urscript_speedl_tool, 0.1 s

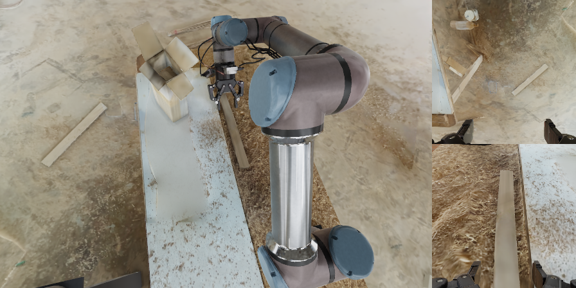R 112 737 532, 15 77 -62, -97 0 -25, 66. L -500 340 205, -9 88 47, -98 1 -21, 87. Camera 773, 8 89 44, 100 -9 0

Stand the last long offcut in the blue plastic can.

speedl(in_tool([0.000, -0.003, 0.005, 0.00, 0.00, 0.00]), a=5) # right
rq_move(73) # right
speedl(in_tool([0.000, 0.000, 0.000, 0.00, 0.00, 0.00]), a=5) # left
rq_move(0) # left
